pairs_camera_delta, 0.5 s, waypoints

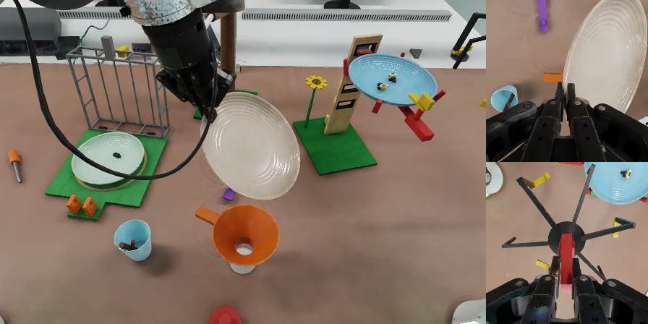R 548 -310 476, -3 65 76, -37 -71 60, 11. L -56 -79 517, 19 60 78, 91 18 -36, 3. Camera 728, 3 -65 -76

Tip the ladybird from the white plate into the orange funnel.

R: position x=+0 y=+0 z=+0 grip=-11 | L: position x=-16 y=-26 z=+74 rotation rx=-3.9 ry=+4.1 rz=-22.8 grip=-2
